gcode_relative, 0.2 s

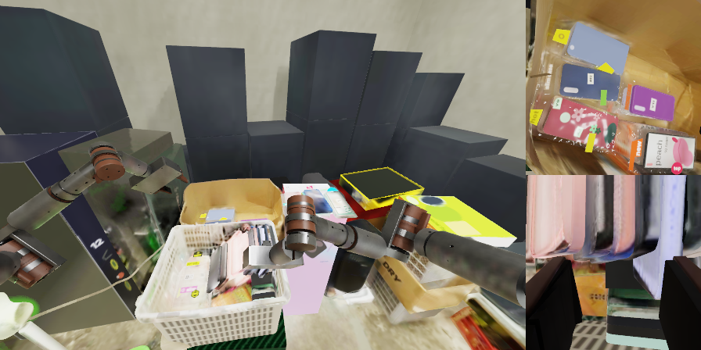R 504 0 899, 44 26 -86, 15 -96 -21, 31. L 769 352 1022, 60 -27 -75, 25 -83 50, 72. Base. Camera 147 -1 1416, 87 0 -49, 0 -100 0

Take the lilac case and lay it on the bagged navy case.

T1 G91 G1 X-0.1 Y-4.4 Z-1.9 A0.2 B1.9 C-0.1 S30.9
M100 (base) 0.0 0.0 -0.1
